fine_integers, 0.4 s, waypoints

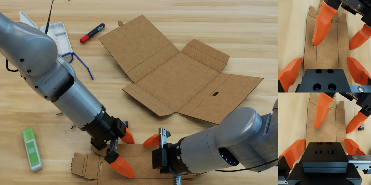R 190 16 26, 20 59 -79, 96 4 27, 91. L 217 54 25, -20 -58 -79, -96 -5 28, 91. Camera -62 19 521, 69 4 -72, 4 -100 -1
19028,1642,2644,-18145,-20702,-8795,9060,21659,5428,2532,18903,-16465,3218,9060

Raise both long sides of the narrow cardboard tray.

20464,1620,4130,-18189,-20679,-8786,9060,20247,5373,4247,18876,-16533,3254,9060
